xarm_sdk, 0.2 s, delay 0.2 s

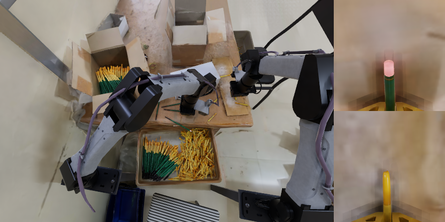R 460 -244 17, 10 2 -100, 17 -98 0, 4. L 345 -3 13, 0 13 -99, -100 2 0, 5. Camera 54 -3 653, 40 13 -91, 15 -99 -8
right.set_servo_cartesian([459.6, -243.5, 16.5, 179.9, -5.6, 10.0])
right.set_gripper_position(36)
left.set_servo_cartesian([344.8, -3.0, 12.7, -180.0, 7.3, -90.9])
left.set_gripper_position(43)

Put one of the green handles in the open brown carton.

right.set_servo_cartesian([461.6, -244.1, 44.0, 180.5, -4.7, 10.0])
right.set_gripper_position(0)
left.set_servo_cartesian([350.3, 1.3, 50.4, -180.3, 7.2, -89.8])
left.set_gripper_position(0)
